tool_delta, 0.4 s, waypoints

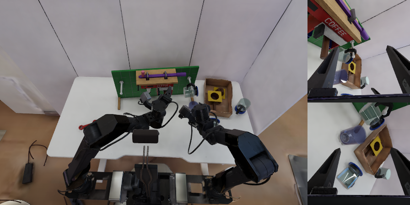R 213 791 491, -1 56 83, 51 -71 48, 85. L 56 708 548, 27 10 96, 48 -88 -4, 79. Camera 992, 0 82 57, 100 0 0

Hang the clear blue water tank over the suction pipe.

R492505514531483431501 L501542487471502436501
